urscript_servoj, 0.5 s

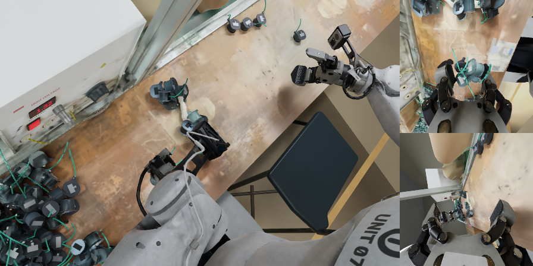R joints -121 -61 130 -83 24 -14 65, 256 -465 120, 80 46 -38, -30 -23 -93, 120. L joints 37 -59 -2 -112 48 -2 -61, 263 -6 100, 11 -36 -92, -99 -12 -7, 59. Camera 358 199 764, -10 -43 -90, -61 -68 40
servoj([-2.1137, -1.0690, 2.2677, -1.4447, 0.4186, -0.2512, 1.1341]) # right
rq_move(0) # right
servoj([0.6386, -1.0213, -0.0395, -1.9461, 0.8409, -0.0322, -1.0582]) # left
rq_move(130) # left

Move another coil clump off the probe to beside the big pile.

servoj([0.7142, -0.7780, 0.0000, -2.0545, 0.9144, -0.0201, -0.9221]) # left
rq_move(216) # left
